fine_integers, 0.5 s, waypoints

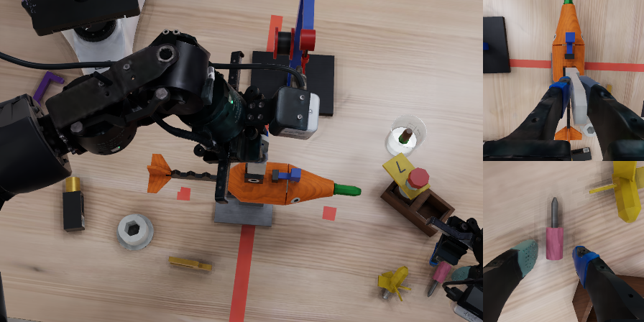R 228 -287 20, -12 27 -95, 37 90 21, 35. L 296 -9 225, 1 -41 -91, -100 -3 1, 6. Camera 56 -18 910, 31 4 -95, 12 -99 0
22817,-28682,1956,-5369,-29009,-3717,3504,29560,-884,22473,20207,-19544,4290,582

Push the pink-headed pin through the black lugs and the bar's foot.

22622,-28699,1858,-5381,-28974,-3690,3499,29539,-894,22448,20200,-19546,4285,0
